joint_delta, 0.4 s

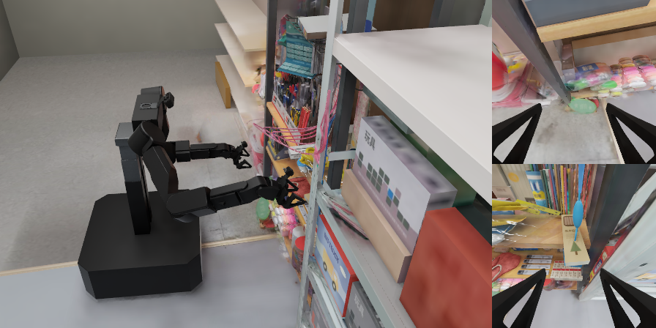R joints -49 57 19 -66 -59 16 44, 712 -526 295, 91 8 -40, 10 -99 2, 82. L joints 5 -7 0 85 1 0 -33, 605 261 -62, 84 7 -54, 1 -99 -12, 99. Torso joints 220. Base. Camera 372 -1813 1341, 9 82 -56, 99 -10 0

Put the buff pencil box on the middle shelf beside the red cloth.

R442460533593535546477502 B500500500
